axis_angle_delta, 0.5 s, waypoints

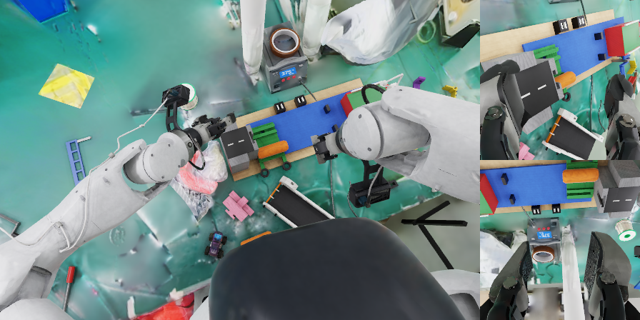R 321 -200 366, 14 4 -99, -4 100 3, 50. L 479 2 240, 44 -65 -61, -18 -74 65, 70. Camera 193 25 1044, 21 -5 -98, -25 -97 0

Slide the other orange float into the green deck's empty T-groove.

right position: -0.7 0.1 -0.1; rotation: -0.29 0.18 0.94 4.1; gripper: 5.0
left position: 0.0 0.0 0.0; gripper: 7.0
